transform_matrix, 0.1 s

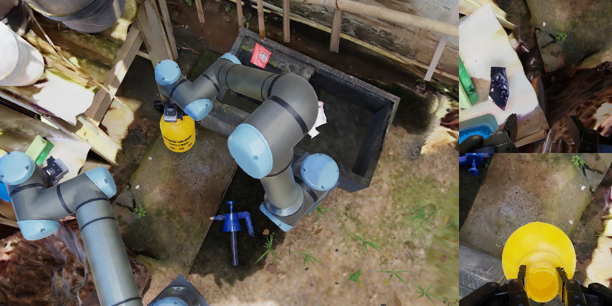R 500 -135 317, -3 11 -99, 72 70 5, 38. L 490 328 538, 4 18 -98, -100 1 -4, 64. Camera 23 51 1727, 17 -16 -97, -69 -72 0
right matrix: -0.698 0.715 -0.034 0.500 0.709 0.697 0.108 -0.135 0.101 0.051 -0.994 0.317; gripper: 0.038
left matrix: 0.000 -0.999 0.042 0.490 -0.984 0.007 0.176 0.328 -0.176 -0.041 -0.983 0.538; gripper: 0.064

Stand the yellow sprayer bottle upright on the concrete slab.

right matrix: -0.703 0.710 -0.033 0.522 0.706 0.703 0.082 -0.126 0.081 0.034 -0.996 0.262; gripper: 0.000
left matrix: 0.000 -0.999 0.040 0.490 -0.984 0.007 0.176 0.328 -0.176 -0.040 -0.984 0.538
